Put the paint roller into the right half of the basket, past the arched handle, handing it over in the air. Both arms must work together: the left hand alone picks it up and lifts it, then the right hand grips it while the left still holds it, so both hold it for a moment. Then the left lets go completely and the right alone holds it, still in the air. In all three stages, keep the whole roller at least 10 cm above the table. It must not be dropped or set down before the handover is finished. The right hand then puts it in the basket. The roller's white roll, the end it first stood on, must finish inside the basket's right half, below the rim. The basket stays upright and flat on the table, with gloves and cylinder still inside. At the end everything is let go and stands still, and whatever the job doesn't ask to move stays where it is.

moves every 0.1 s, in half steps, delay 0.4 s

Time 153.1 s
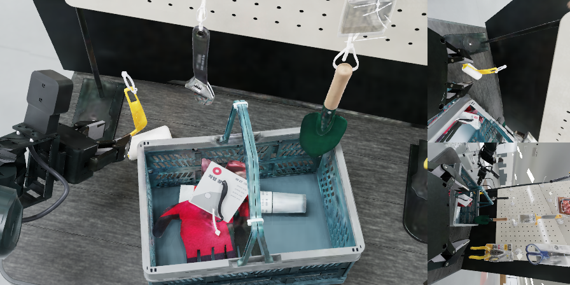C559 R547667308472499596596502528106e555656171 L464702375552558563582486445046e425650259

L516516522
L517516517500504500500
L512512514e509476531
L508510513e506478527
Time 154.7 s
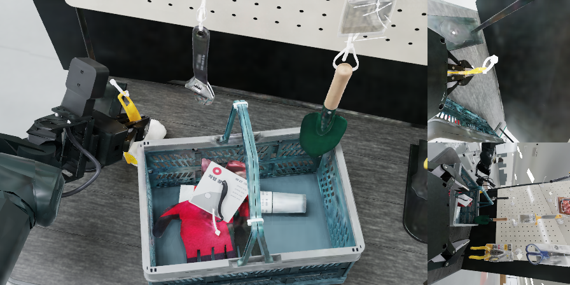C559 R547667308472499596596502528106e555656171 L472712386554559560580486442008e437637278

hold
hold
hold
R498496500500498498500 L499480494502502502493
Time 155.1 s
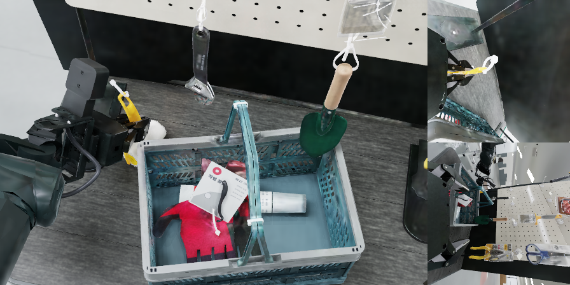C559 R547667308472499596596502528106e555656171 L472712386554559560580486442008e436638277

R496492501501496496500 L498462486502504502493
R494488499501494494500e555496499 L490448475505506503493
R494486499501494494500e571494499 L489440471505506503493
R492486499501494492500 L490442473505506503493
R490484502501494494500 L490440473505506505493
R490480502503492491500e552492506 L489438471505506505493
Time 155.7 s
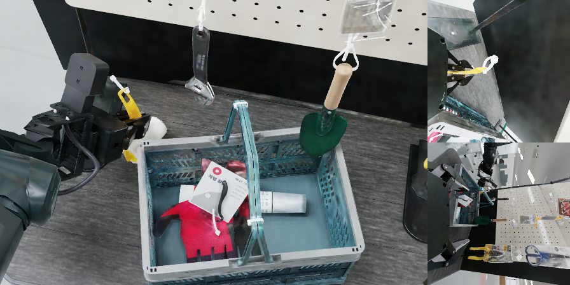C559 R547666308470499595595500530106e558656170 L472705384555559559579488439008e431642272

R490480500503492491500e560490508 L492432473505508503493
R492488499501494494500 L493456481502504502493
R490486500501494494500 L493454483505504503493
R492482501501492492500 L492446475505506503493
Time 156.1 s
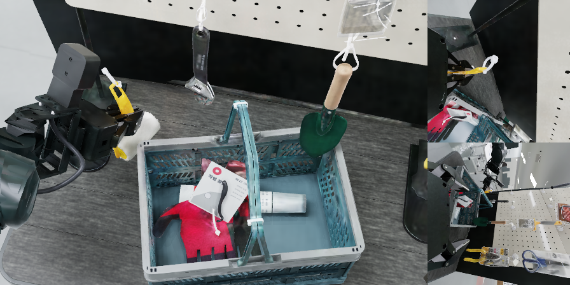C559 R546663308466501594594494534106e567655171 L471692378556559558576492435008e422645265

R490476502502490489500 L490432473505506503493
R494484501503494491500 L491456481
R496484501503494491500 L495454483505506503493
R494482499501492492500 L494444475505508505493
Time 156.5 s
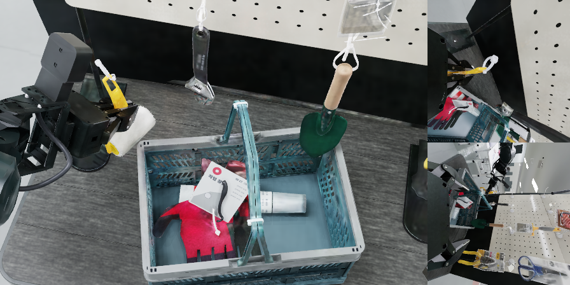C559 R544661308461502592592490539106e575654171 L470681373557558558573495432008e417645262

R492476501502492489500 L492430473505508505493
R494482501503496493500 L493456483
R494484501501494494500 L497456480505506503493
R492482499500492490500e528492512 L499444472505508505493
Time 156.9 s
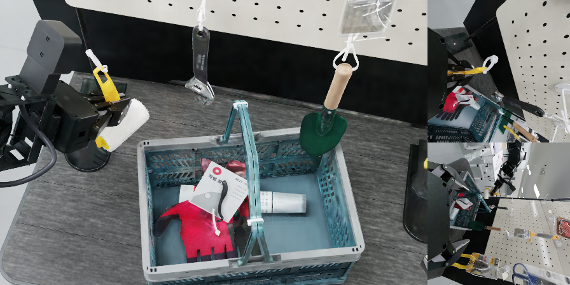C559 R542658308457504590589484543106e578653173 L469671369558559557570499429008e411644260

R492476501502492489500 L497430470509510507493
R494484501503494493500 L499454480507506503493
R492484499501492494493 L502458477507508505493
R489480498500492490493 L507450466508514509493
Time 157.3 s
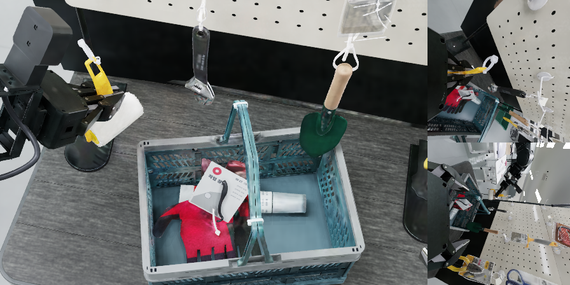C559 R541654308453506588585478547106e581652174 L469660364559559555567503426008e407642259

R492474499502492489495 L510436464510516511493
R494484501503494493500 L507458479505510507493
R494482501503494491500 L514462475508514509493
R492478499502490488500 L522456462512520512493
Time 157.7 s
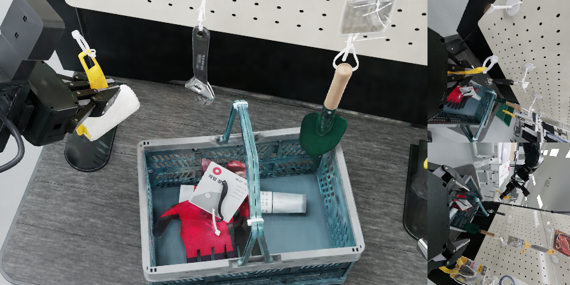C559 R540651308449509586582473551101e586651176 L470650358561559554561509421008e402639259

R490476500502490489500 L523456466512518510493
R492474501502490488491 L531466465514520512493
R488470500504488485491 L540468459517526517493
R486464500505486483488 L547476456517530519493
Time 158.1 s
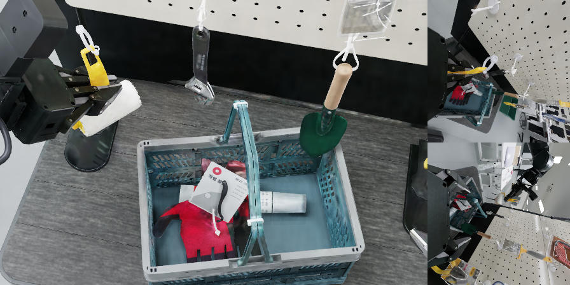C559 R538648307445511583576467556100e589650179 L473640352562559551551519416008e398634261

R486466500503486483493 L550486461519530519493
R486464500503486483489 L553500463517528517493
R486464498503486483492 L555508465517528517493
R486464498504486485488 L557510466517530519493
